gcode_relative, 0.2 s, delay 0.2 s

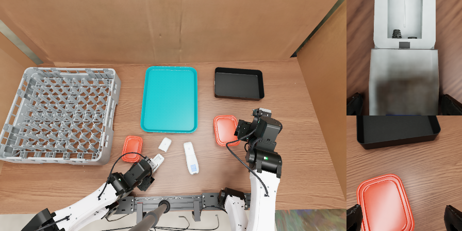R 286 -341 234, 68 -22 -70, -29 -96 2, 69. L 131 106 14, 25 -23 -94, -68 -73 0, 71. Camera 54 -33 945, 37 0 -93, -4 -100 -1

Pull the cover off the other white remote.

T1 G91 G1 X0.0 Y0.0 Z0.0 A0.0 B0.0 C0.0 S69.9
T2 G91 G1 X2.6 Y-3.6 Z17.8 A-1.0 B-0.9 C0.0 S72.1
